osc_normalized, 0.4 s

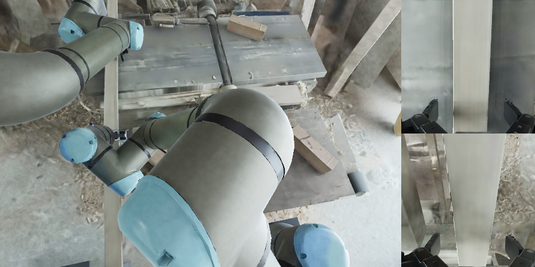R 462 162 23, 50 -3 -87, 6 100 0, 87. L 802 148 19, 6 0 -100, 4 100 0, 88. Camera 66 1 799, 41 -17 -90, -19 -98 10

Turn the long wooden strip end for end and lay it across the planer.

[0.001, 0.000, -0.014, 0.000, 0.000, 0.000, -1.00, 0.000, 0.000, -0.012, -0.002, -0.001, -0.014, -1.00]
